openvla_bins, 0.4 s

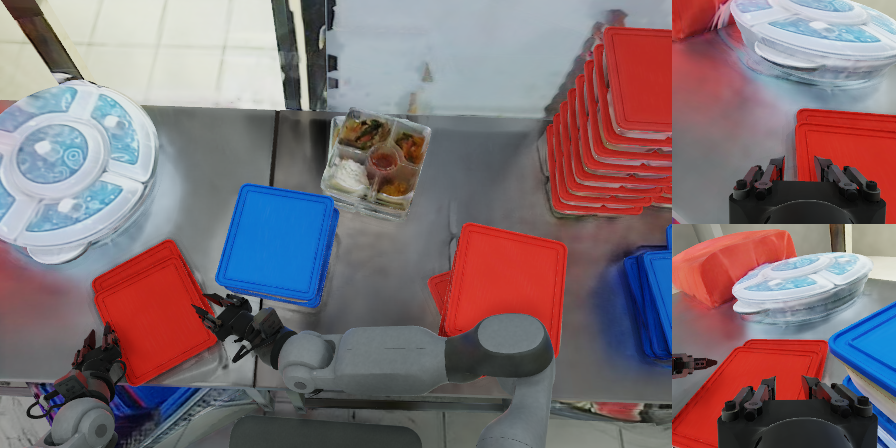R -278 159 1199, -76 -25 60, 60 -63 49, 31. L -497 223 1236, -28 -44 85, 87 -49 3, 35. Camera 1261, 0 -41 -91

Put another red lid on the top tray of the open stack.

128 136 145 128 128 128 86 129 129 131 128 128 128 98
